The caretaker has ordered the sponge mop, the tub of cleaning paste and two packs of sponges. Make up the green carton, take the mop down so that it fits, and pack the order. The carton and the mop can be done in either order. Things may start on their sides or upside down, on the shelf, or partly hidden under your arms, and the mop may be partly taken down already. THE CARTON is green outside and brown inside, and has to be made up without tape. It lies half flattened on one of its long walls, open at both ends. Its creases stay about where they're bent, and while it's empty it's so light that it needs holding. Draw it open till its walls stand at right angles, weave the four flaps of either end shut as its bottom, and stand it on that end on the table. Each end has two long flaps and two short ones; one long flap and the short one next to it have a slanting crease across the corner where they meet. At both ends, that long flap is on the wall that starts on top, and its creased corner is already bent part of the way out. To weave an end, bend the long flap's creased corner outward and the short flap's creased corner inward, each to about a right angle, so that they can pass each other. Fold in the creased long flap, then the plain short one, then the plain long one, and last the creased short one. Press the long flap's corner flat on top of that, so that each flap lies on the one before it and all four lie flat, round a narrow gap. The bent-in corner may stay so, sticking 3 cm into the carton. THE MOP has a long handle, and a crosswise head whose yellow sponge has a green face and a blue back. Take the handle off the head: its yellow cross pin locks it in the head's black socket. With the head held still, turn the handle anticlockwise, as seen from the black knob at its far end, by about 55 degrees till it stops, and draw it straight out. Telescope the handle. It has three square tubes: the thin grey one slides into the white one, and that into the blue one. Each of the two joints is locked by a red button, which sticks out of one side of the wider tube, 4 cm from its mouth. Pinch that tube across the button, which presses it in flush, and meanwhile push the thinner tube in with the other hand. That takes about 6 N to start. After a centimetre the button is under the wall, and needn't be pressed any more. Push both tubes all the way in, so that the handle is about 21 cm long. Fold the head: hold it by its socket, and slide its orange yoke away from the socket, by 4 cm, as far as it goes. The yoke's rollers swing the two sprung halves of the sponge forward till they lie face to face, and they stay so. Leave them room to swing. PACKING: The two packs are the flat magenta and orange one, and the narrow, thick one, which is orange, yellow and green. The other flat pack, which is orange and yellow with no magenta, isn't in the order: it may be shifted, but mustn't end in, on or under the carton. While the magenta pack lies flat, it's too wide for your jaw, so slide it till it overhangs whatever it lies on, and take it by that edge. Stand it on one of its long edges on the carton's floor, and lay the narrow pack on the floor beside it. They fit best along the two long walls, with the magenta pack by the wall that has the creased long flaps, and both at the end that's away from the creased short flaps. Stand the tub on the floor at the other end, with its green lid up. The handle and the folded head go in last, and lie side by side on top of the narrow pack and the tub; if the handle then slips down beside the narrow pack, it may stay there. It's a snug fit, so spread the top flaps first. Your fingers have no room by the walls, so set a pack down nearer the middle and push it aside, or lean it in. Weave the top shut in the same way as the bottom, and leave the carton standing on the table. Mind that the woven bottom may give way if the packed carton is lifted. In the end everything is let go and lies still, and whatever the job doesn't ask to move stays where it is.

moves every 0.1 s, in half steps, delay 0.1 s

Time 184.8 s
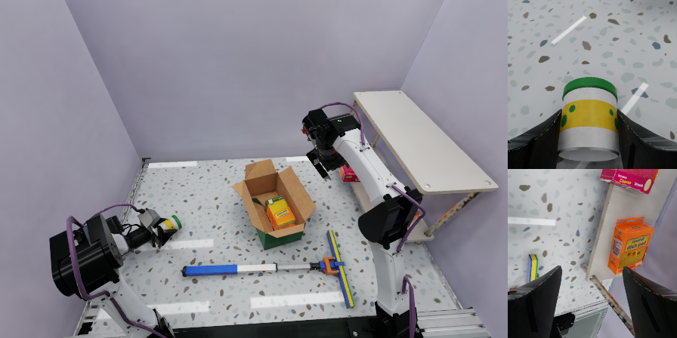C547 R571648385536585540583452528066 L422695362567524571571507430056

L523496483491506483500
L517496487493504488500
L510498493495504492500
L506498496496502496500
hold
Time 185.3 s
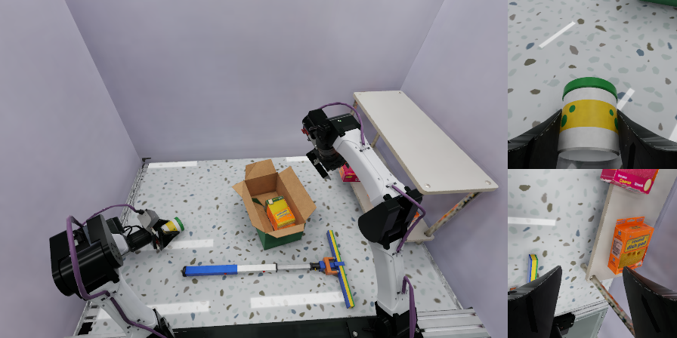C547 R571648385536585540583452528066 L425695360570522568570499428056

hold
L500502500500500502528
L500502500500500502528
L498504500500498504522
L496512498496496506500
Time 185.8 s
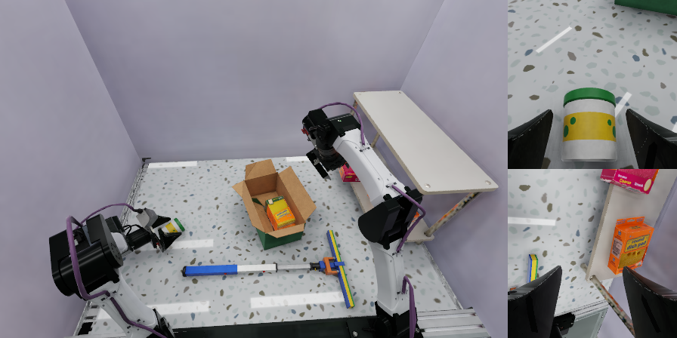C547 R571648385536585540583452528066 L426693360572519567568499427082

L496514498494496506500
L496514498494496506500
L496514498494496504500
L496514498494496504500
L496512498494496502500
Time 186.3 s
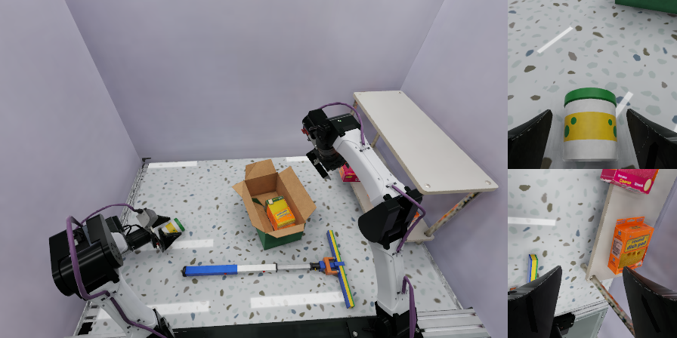C547 R571648385536585540583452528066 L425693360572520567568500427083

L498510496494496502500
L500508496
L502506496
L504502494
L504502494
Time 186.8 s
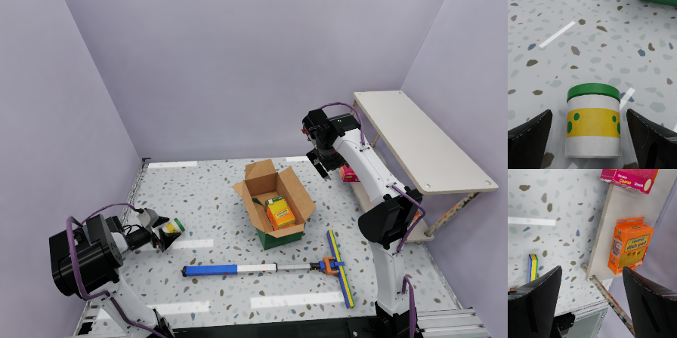C547 R571648385536585540583452528066 L424695360570522568570500428083

L504500496
hold
L500496500
L500496502
L500496502
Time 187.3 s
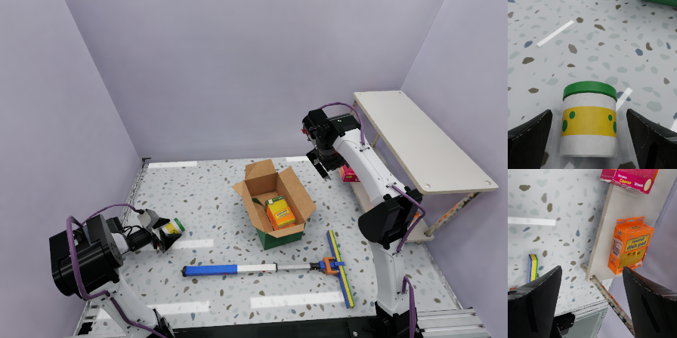C547 R571648385536585540583452528066 L425695360570522568570498428083

L500496502
L500496502
L500496502
hold
hold
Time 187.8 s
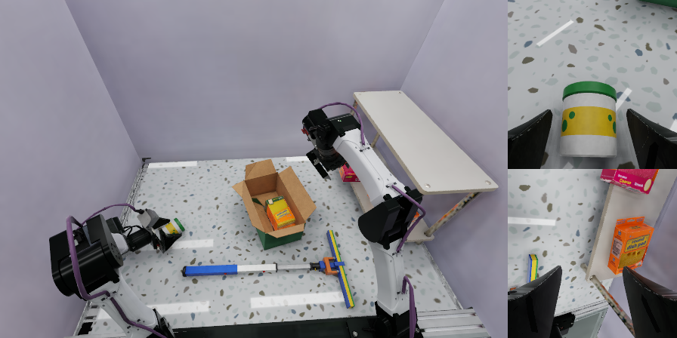C547 R571648385536585540583452528066 L425695360570522568570498428083

hold
hold
hold
hold
L506500504489502511500
L511500509479502521500
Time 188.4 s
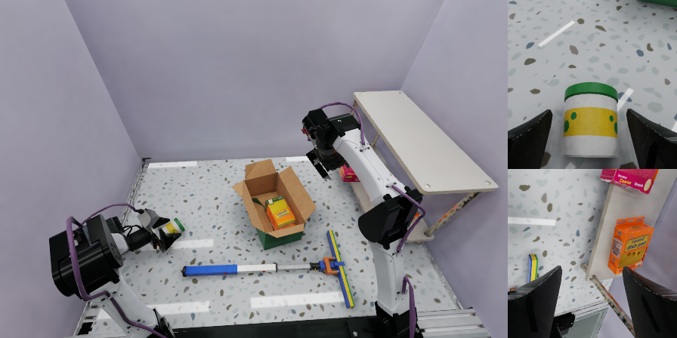C547 R571648385536585540583452528066 L425695360570522568570498429083

L515498513470502532500
L511496519467502540500
L503504514463500544500
L500512508457498543500
L494516502455498543500
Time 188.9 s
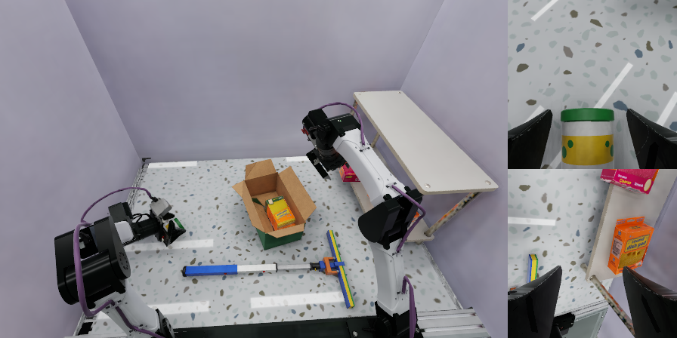C547 R571648385536585540583452528066 L430693363565546560568500426083

L492516498455498545500
L486512493457496545500
L485510491457496547500
L481506491457496547500
L479504491457496547500
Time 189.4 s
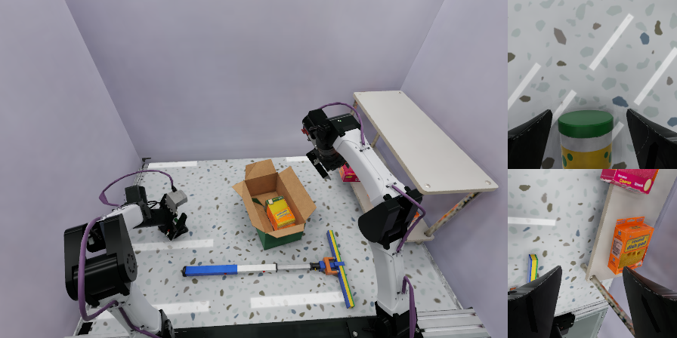C547 R571648385536585540583452528066 L432695364553570548567500426083

L479508489455494545500
L479516485453494545500
L479526479449492545500
L477530477447492545500
L477526477449492547500
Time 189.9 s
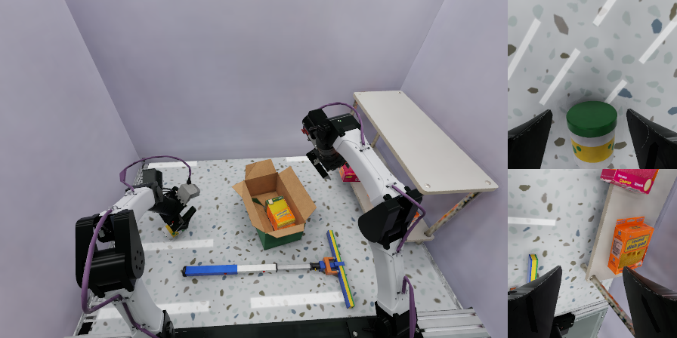C547 R571648385536585540583452528066 L431694365530590530567502426083

L475522476451494547500
L475518476451494547500
L476518474451494547500
L474516474451494549500
L474516472451494549500
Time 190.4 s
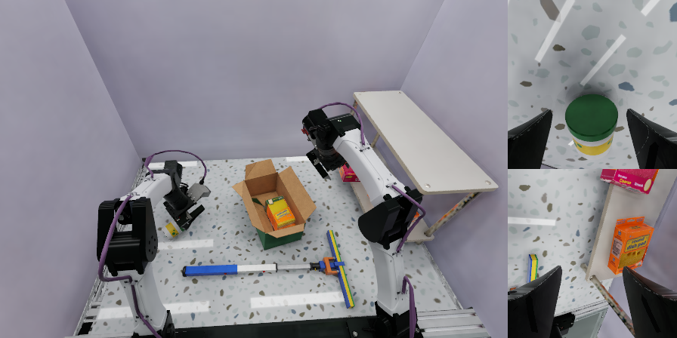C547 R571648385536585540583452528066 L431696365507599509567502426083

L474514472451494549500
L474512472451496549500
L474512470449496551500
L474512468449496551500
L476508468455498543500
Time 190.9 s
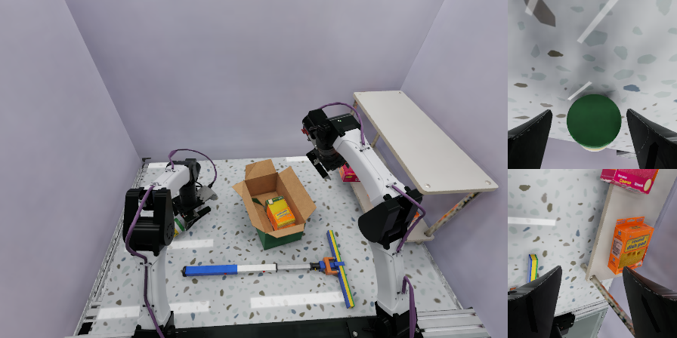C547 R571648385536585540583452528066 L430699366484598488568502427083

L476506466462498536500
L474500466468500530500
L476498474472500528500
L479498479477502523500
L485500481481502519500
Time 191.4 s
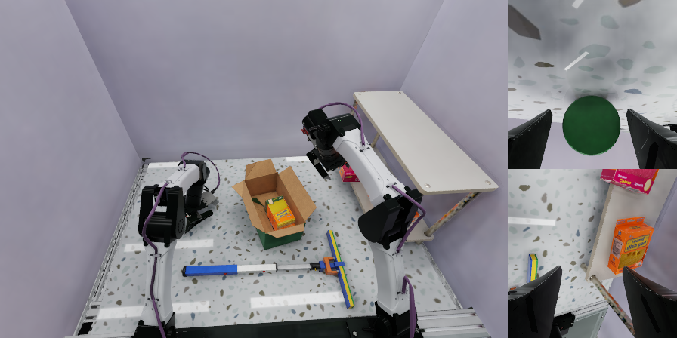C547 R571648385536585540583452528066 L429701364472593476569503428083

L485498481483502513500
L485498483485502513500
L485498485485504511500
L485498485485504511500
L487500487487504509500
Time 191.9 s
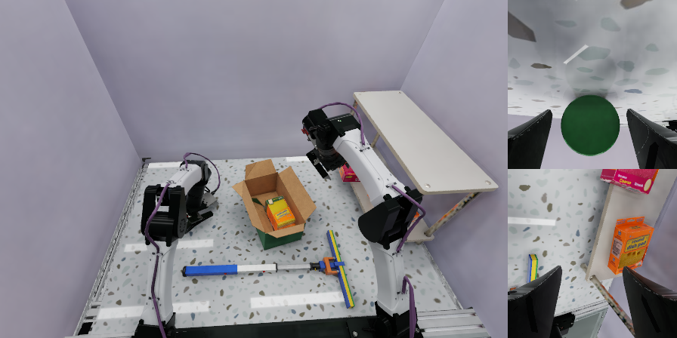C547 R571648385536585540583452528066 L428701363469591473569503428083

L491500489490502507500
L497498492494502504500
L498496498
hold
hold
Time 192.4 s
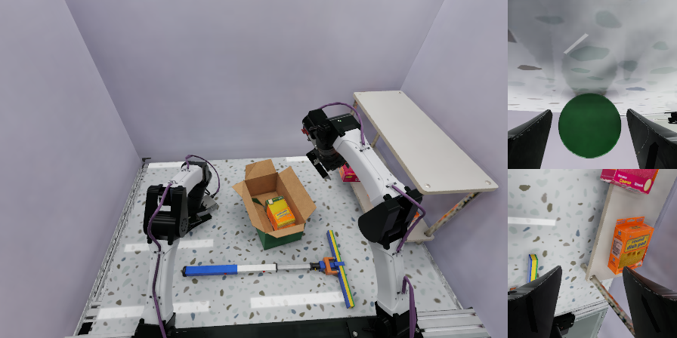C547 R571648385536585540583452528066 L427701361465589469568501427083

hold
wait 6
L502500502502500498460
L502500502502500498460
L502500502502500498460
L502500502502500498460
